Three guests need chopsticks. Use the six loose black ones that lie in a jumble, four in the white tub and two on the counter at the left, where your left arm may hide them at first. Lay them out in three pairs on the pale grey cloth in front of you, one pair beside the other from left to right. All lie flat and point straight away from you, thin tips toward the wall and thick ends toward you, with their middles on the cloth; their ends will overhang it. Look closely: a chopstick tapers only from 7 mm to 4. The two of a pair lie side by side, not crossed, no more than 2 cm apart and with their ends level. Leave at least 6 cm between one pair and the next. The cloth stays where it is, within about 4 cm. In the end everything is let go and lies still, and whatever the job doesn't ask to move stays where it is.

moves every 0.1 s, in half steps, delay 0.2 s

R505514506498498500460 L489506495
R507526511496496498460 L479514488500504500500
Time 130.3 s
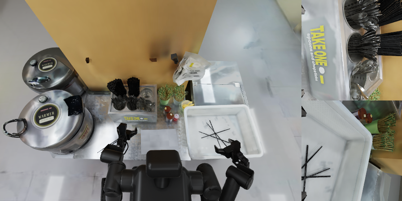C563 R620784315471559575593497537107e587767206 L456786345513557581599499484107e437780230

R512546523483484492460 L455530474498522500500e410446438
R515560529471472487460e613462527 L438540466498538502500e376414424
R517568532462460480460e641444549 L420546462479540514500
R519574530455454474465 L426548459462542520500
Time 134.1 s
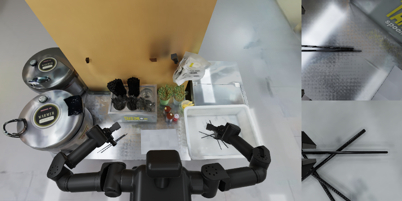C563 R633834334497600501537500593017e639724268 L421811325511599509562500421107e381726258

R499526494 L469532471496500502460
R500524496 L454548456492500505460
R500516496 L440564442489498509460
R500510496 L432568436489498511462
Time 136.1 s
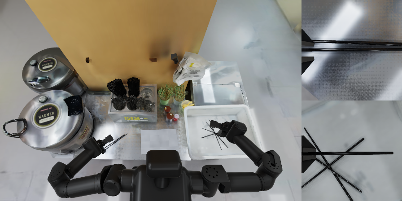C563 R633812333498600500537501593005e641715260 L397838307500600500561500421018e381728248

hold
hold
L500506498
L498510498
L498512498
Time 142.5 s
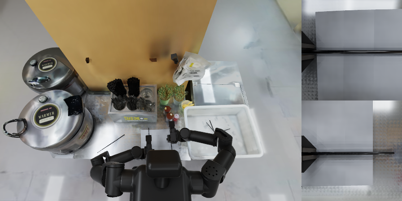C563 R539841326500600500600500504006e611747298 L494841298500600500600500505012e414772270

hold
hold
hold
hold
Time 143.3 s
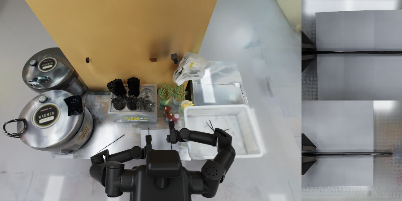C563 R539841325500600500600500504011e610747299 L493841298500600500600500505011e413771272

hold
R500486500 L498488500
R500472500 L494476503
R500434504502500504500 L465462515500502500500
R503402506505498506500 L436452526502504500500
R511378511511486511500 L410458541504520500506e424418529
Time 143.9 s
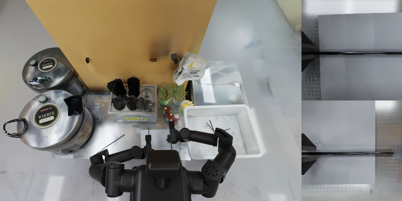C563 R539837324501600499600499504011e612745298 L492837297500600499600500504011e411768273

R519368512514474517500 L398470542502538500506e425406533
R538378516518460516506 L388478549502546504500
R550390519522448516506 L392484549502548504500
R572414521521446510500 L392490549504548502500
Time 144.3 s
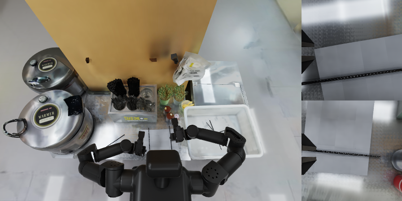C563 R542817324493600503599506514011e621736295 L477830302501600499599498489016e399755277

R589430526523446506500 L390496549504548502500
R601452524520444502500 L390500547502548504500
R609468526520446496500 L392502547502548504500
R613484523515446489500 L392506545502548502500
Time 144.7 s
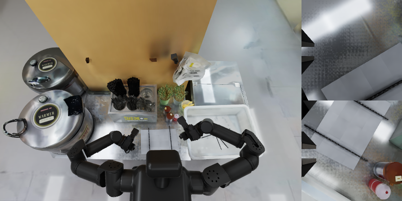C563 R558798328480597512580510559016e633721285 L453829311501600499586498448016e391741279

R612492519511444485500 L394506544502548502500
R618504515506440479500e522476436 L395512538500538502500
R620512512504438476500e520484434 L387518537500530502500e477460472
R597510503500448478500e515490446 L424512519500516502500e486476479
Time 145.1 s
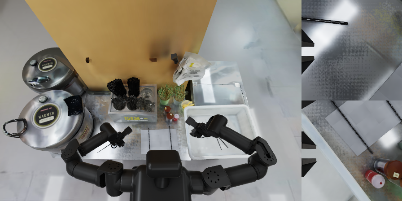C563 R575796332480597515559500581016e638715275 L436830319501600500568499426016e387735277

R610520499495440472500e513496448 L446520507
R621530500493436469500e510500455 L455530514
R631546501491432465500e507502467 L461530508
R629558500489436467500 L480524500
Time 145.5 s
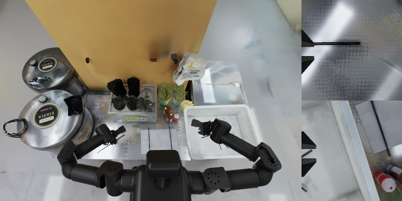C563 R591798336487598513530492595016e640714266 L421833324501600501557500418016e384729274

R615570501488454477500 L494514499
R605578510490460483500 L500506498
R587592508493476489500
R571598505495494494500
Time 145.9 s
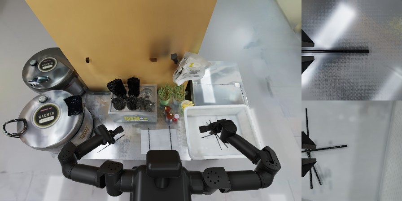C563 R618810338505600505479496598016e641715264 L415838325501600500558500418016e384730273

R542588500
R524576498
R508552497
R506532495
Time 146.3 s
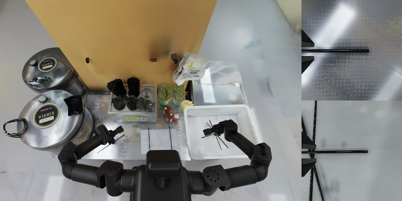C563 R629828340508600503472499596016e638720271 L416838325501600500557500418016e385730273

R502514500
R500504500
hold
hold
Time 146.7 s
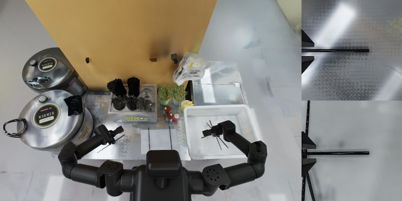C563 R630834339508600502472500596016e637723274 L416838325500600500557500418016e385730273

hold
R504510500 L498508502
R506522499 L498518504
R504526498 L500520500
R500524498 L500518498
R500516498 L500512498
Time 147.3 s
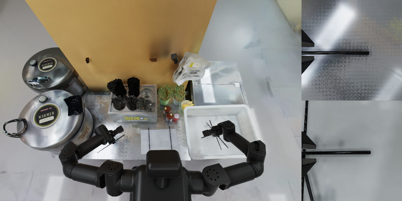C563 R631837340508600503473500596016e636724275 L415840326500600501558500418016e385731274

R500512498 L500508498
R500506498500500500483 L500504498500500500484
R500502498500500502483 L500502498500500500484
R500500498500500502492 L502500498498500500491
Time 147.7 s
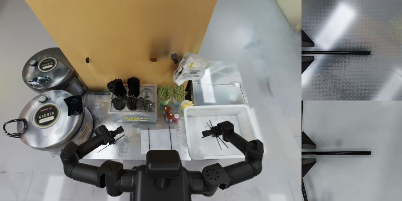C563 R631840340508600503473500596012e636725276 L415842326500600500558500418013e386733274

R502500500500500500495 L502500498498500500495
R502492500500500500495 L502494500500500500495
R502484500500500500495 L500486500500500500495
R500460502 L500466500
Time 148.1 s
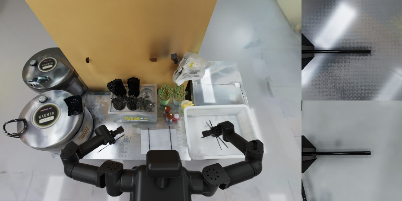C563 R631840339508600503472500596006e636725276 L415842326500600500558500418006e386732274

R498440504 L500452502
R501418508 L500452504
R501404506 L502456504
R501408508 L502470502
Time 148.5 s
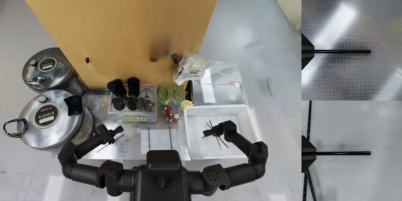C563 R631831338508600501472501596006e638722272 L415836325500600500558500418006e384730273

R499418508 L500482502
R499444506 L500492500
R499464508 L500496500
R500482502
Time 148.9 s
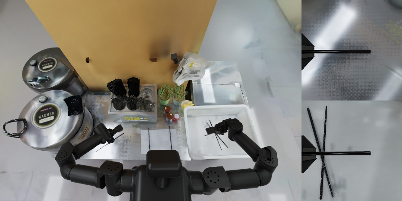C563 R631815339508600502473500596006e640716265 L415831326500600500558500418006e383727272

R500492504
hold
hold
hold
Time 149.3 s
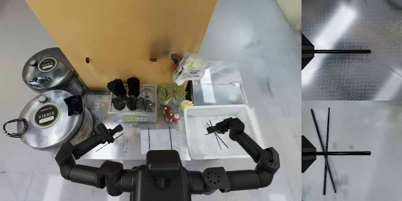C563 R631812339508600502473500596006e641715264 L415831326500600500558500418006e383727272

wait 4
R488492497 L514498499
R475486494 L528496497500504500495
R443472487500488500495 L554494499500524498495
R418462482500480500495 L572494495500540498495
R396458482500464504495 L577496490500554498495
R387458479500450504495 L573498489500562500495
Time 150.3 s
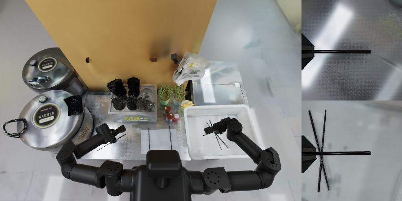C563 R623807337508600502468500595006e641714263 L422829325500600500549500413006e384728274

R385462477498444504495 L569500487500566500495
R383468477498442504495 L567502487500568498495
R383476479498442502495 L563502486498566500495
R381482477498444502495 L563502488498566500495
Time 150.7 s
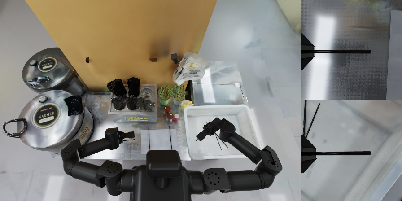C563 R600800333504600503436500577006e641714264 L436828324500600501505501400006e386730278

R379488476498444502495 L565504492500566500495
R381494473498442502495 L560506492500566500495
R381506475496442502495 L562506492500566500495e518518524
R383514473496442502495 L560506494500564502495e521520528
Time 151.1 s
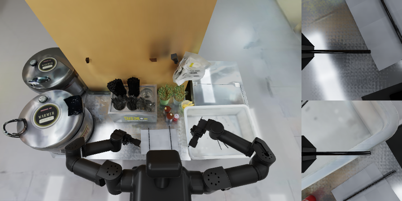C563 R579796329502600503413501550006e638715273 L448828322500600500462500407006e388732282

R385532473496446500495 L562508492500564500495
R385548473496452500495 L560508494500566500495
R403580473496470500495 L558508498500564500495
R421604475496486500495 L560510498502564500495
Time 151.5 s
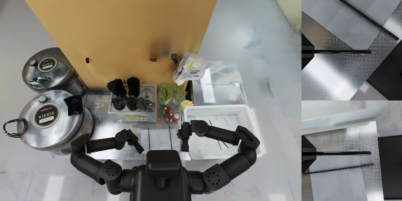C563 R551800324500600502400500506006e627721293 L463829320500600500419500441006e393735289

R454614478496494498495 L560512498502558500495
R476610484 L564514496500550502495
R493598489 L566520498500534502495
R499588490 L568524495500518500495
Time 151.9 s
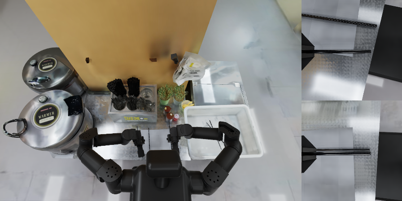C563 R537820321499600501400500495006e614732304 L476831319501600500402501482006e402737299

R501568494 L552530495500508500495e544538516
R501556494 L536536495e533536505
R502536496e491524493 L520530494
R501524494e497518492 L510520497
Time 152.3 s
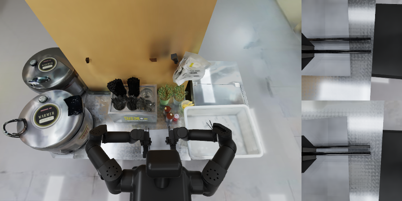C563 R536836320500600501400500495006e609739305 L487836318500600500400500495006e411742306

R500512496498502500514 L502512500500500500514
R500504498500502500506 L502506500500500500506
hold
hold
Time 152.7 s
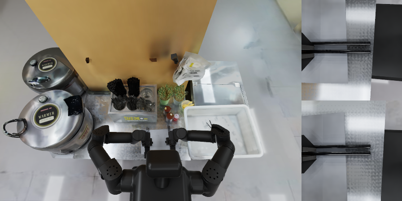C563 R537840320500600500400500495007e608742304 L489839318500600500400500495007e414745306

hold
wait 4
R500486500 L498488500
R500472500 L498474500
R500436502 L486444501
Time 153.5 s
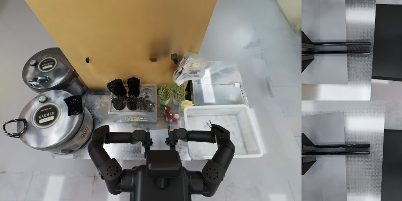C563 R537840320500600500400500496012e609741304 L489839318500600500400500495012e414745306

R504408504 L474422503
R513384509500512502500 L446414505502488500540
R523374508500522502500 L422418506502478500540
R537384510502540502500 L400436506502474500540
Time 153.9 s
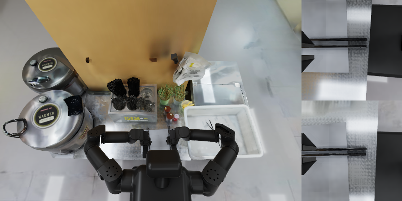C563 R538826319501600499400501498012e614736303 L485828317500600499400500493018e407740303

R549402509502552502500 L392452504502474498540
R565426506502558502506 L394468502500476500540
R573442509502562502506 L400478504500478500540
R581460506500562500500 L420486502502484500525
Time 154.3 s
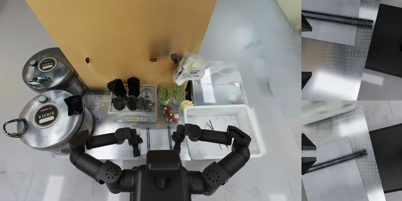C563 R547804320500600499404500529012e625727294 L464817318500600500403500476074e392729290

R585472506500562500500 L432492503502490500512
R589484503500562502500 L458496502
R589490505500564502500 L470498503
R591496505498564500500 L486496501
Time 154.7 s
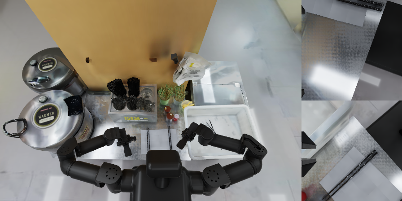C563 R564796322499600500428500569017e635721279 L449815318501600500406501467107e384723278

R591500507500562500500 L494496503
R591506507500562500500 L498498504
R591510507500564500500
R591514509500564500500
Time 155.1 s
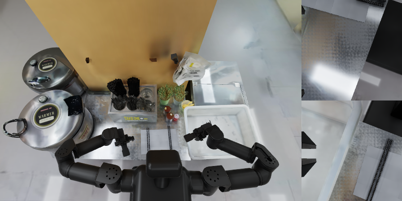C563 R583796323498600500467500595017e640716266 L446815318501600500406501466107e383722275

R591516507500562500500
R593518507500564500500
R591520509500564500500
R590524511502562500500
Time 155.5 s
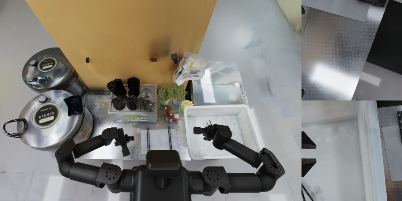C563 R601799324497600500514500599017e642713259 L446815318501600500406501466107e383722275

R590528511502564500500
R592534511500564500500
R594538513502560500500
R598556513502550498500
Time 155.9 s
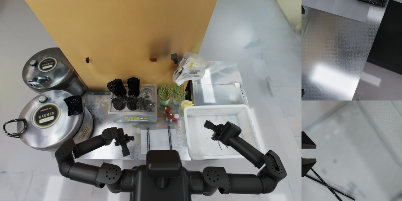C563 R619805326497600502558501582017e642712258 L446814318501600500406501466107e383722275

R601574508500542498500
R585590502498526500500
R570596499498510500500
R542588496
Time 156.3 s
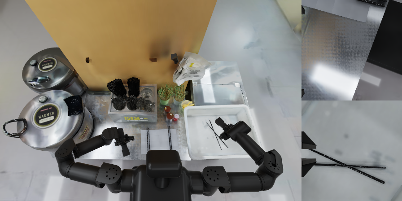C563 R639817329498600504581499558017e641715261 L446814318501600500406501466107e383722275

R524574494
R508550497
R506532495
R502516498
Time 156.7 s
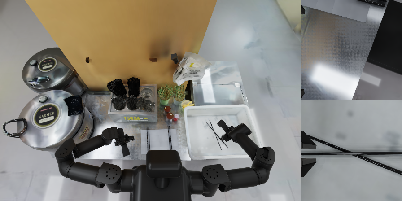C563 R646832329498600504583500556017e639720267 L446814318501600500406501466107e383722275

R500506498
hold
hold
R500512502
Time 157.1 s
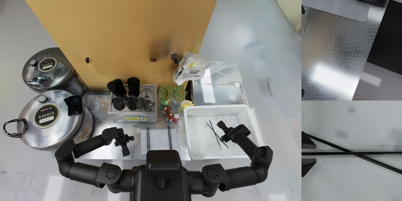C563 R647836328498600503583500556017e639722269 L446814318501600500406501466107e383722275

R500524504
R500526500
R500522498
R500516498
R500510500
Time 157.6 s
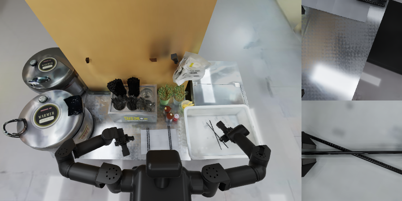C563 R647839329498600503583500556017e638723270 L446814318501600500406501466107e383722275

R500504500500500500483
R500502500500500500483
R500502500500500500492
R500502498500500500495
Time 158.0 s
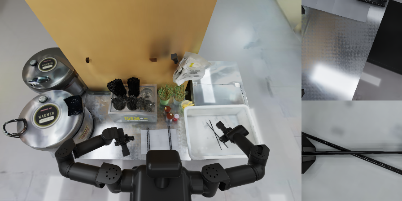C563 R647842329498600503583500556007e638725271 L446814318501600500406501466107e383722275

R500494498500500500495
R500486498500500500495
R500460502
R500440504
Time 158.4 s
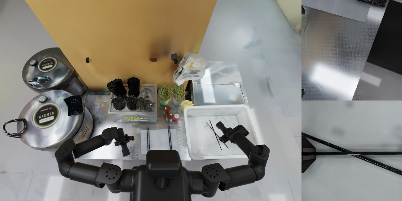C563 R647841328498600503583500556005e638724270 L446814318501600500406501466107e383722275

R501416508
R499404506
R499408510
R499420510
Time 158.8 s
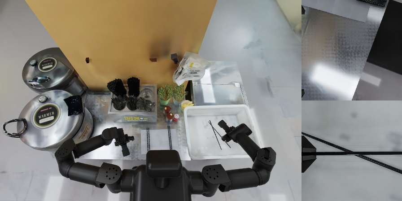C563 R647828327498600502583501556005e640719265 L446814318501600500406501466107e383722275

R499444508
R499464506
R498482502
R500492504
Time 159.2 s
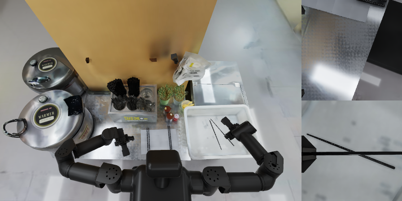C563 R647815328498600503583500556005e641714260 L446814318501600500406501466107e383722275

hold
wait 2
R488492501
R474488499
R437476494
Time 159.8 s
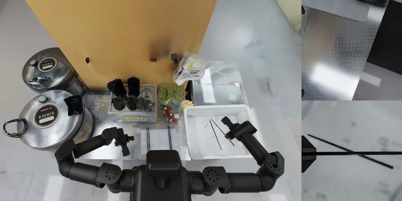C563 R646813329498600503583500556005e641713259 L446814318501600500406501466107e383722275

R411464491
R385456491
R372452490
R365456491
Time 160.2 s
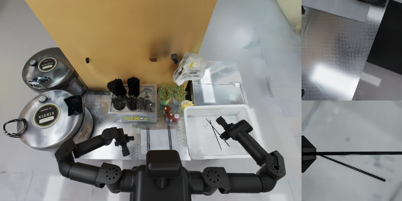C563 R632808326498600503584500555005e641712259 L446814318501600500406501466107e383722275

R365460491
R366466489500504500495
R366472491500510500495
R358482488500520498495
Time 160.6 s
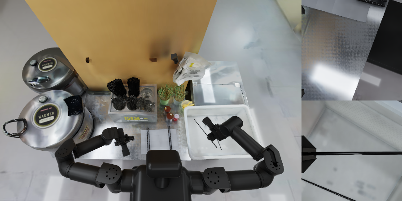C563 R604800323498600503584500554005e640713266 L446814318501600500406501466107e383722275

R352490482498524498495
R349504474496526498495
R355514474496522500495
R363526473496522500495
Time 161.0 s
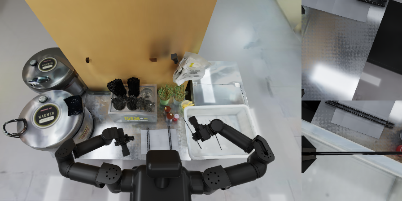C563 R576796322499600504591499541005e636717278 L446814318501600500406501466107e383722275

R363534473496522500495
R367548471494522501495
R371558470494522501495
R385576473496520500495
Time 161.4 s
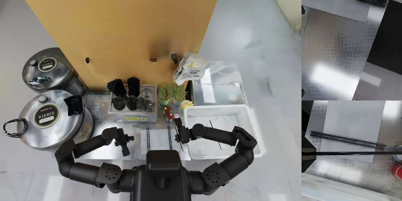C563 R547801319500600503597499523005e625726294 L446814318501600500406501466107e383722275

R393590476496520500495e403556556
R419598478494514499495e414544543
R445598487498506498495
R467592491
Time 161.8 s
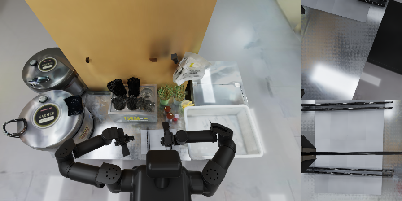C563 R524817315499600501600501507005e608739306 L446814318501600500406501466107e383722275

R481584488
R491568493e468518505
R497554494e474512504
R502534500
